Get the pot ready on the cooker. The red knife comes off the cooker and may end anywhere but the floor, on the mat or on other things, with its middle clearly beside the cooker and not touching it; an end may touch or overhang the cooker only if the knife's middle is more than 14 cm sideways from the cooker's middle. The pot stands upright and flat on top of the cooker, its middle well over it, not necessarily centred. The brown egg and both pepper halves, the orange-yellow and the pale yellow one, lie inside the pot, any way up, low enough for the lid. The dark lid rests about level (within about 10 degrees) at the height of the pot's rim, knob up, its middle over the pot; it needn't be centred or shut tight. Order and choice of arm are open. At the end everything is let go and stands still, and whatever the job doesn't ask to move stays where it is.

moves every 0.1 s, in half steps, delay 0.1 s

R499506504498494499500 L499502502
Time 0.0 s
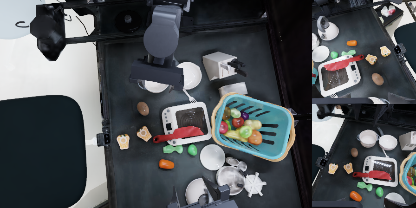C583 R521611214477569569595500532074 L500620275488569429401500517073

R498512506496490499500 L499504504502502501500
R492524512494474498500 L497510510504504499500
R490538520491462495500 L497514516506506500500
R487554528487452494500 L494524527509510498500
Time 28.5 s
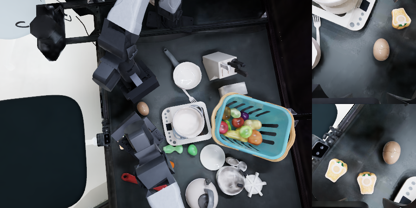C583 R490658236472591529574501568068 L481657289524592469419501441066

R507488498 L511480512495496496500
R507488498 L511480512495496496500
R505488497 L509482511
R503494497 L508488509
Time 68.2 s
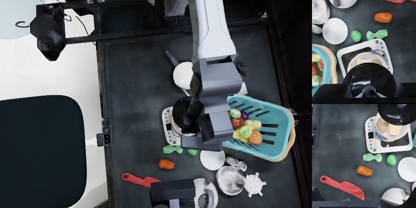C583 R511633200496590544599499511056 L529637259500595467400503507025

L503486490500498506500
L499486496500500506500
L496486501500500506500
L493486504502500507500
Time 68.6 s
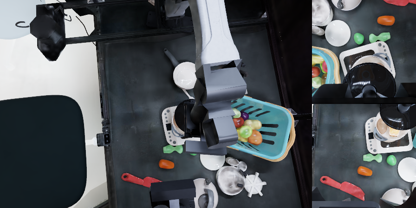C583 R511633200496590544599499511056 L530637257501594467400503506025

L493486504500500506500
L491486503500500506500
L491486503500500506500
L493486502500500506500
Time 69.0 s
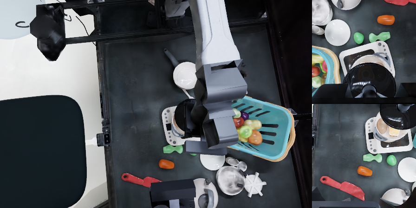C583 R511633200496590544599499511056 L530637257500595468400502506025

L496490501
L497498503
L497504503
L498506501
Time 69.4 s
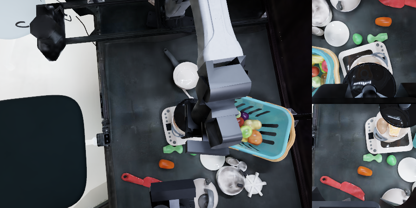C583 R511633200496590544599499511056 L529635257498594467400500506025

L500504500
hold
hold
hold
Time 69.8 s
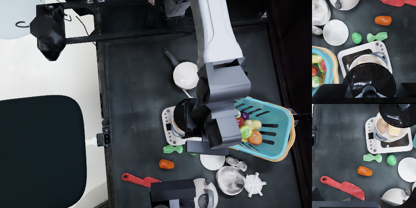C583 R511633200496590544599499511056 L529636258497595468400499506025

hold
L500506494
L500510487
L499526477
L499540468
L499538468
L500534471492500498500
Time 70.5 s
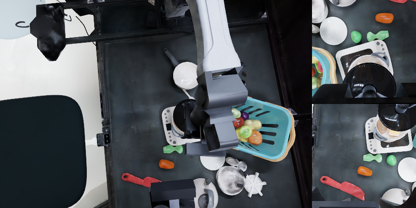C583 R511633200496590544599499511056 L529640257497596471400499506025

L500528479492502498500
L498530485494502498500
L498522487494502498500
L498516487492502498500
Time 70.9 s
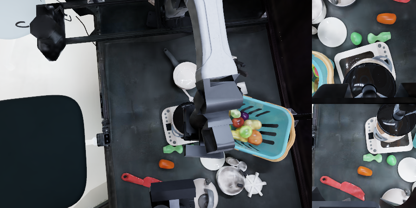C583 R511633200496590544599499511056 L530643255497595470400499506025

L498510487492502498500
L497506489492500498500
L499502489492500498500
L499500489494500498500
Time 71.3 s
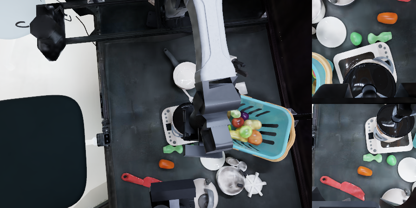C583 R511633200496590544599499511056 L530645255497595470400499506025

L498506491494500498500
L498512493
L499510496496500499524
L501502496496500499524
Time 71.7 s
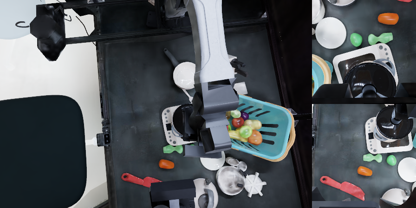C583 R511633200496590544599499511056 L530648254497595469400499506028

L501496498496500499516
L501494498
L500494500
L498494499
